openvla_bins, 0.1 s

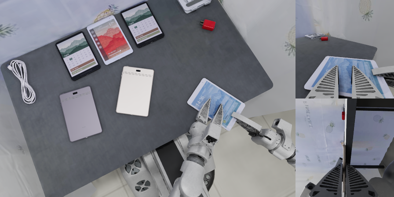R 347 69 772, -82 -56 11, 0 20 98, 7. L 263 25 762, 43 -72 55, 89 46 -9, 39. Base. Camera 774, 0 -20 -98

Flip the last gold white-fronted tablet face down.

127 128 127 131 131 127 0 128 127 127 128 128 128 84 128 128 128
